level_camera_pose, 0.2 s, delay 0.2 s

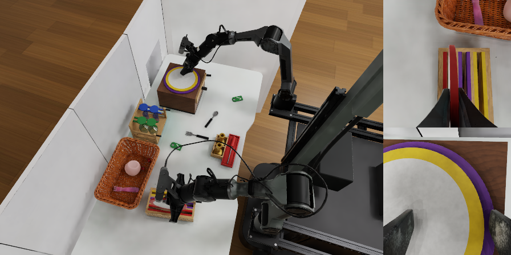R -39 950 927, -59 81 -4, 16 17 97, 68. L -89 914 249, -53 84 7, 13 0 99, 6. Camera 1107, 0 85 52, 100 0 0
R490738482441581496516517597068 L478729312447584507513500599006

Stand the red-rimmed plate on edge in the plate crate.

R490737479441581496516517597067 L478729312447585507513499599001
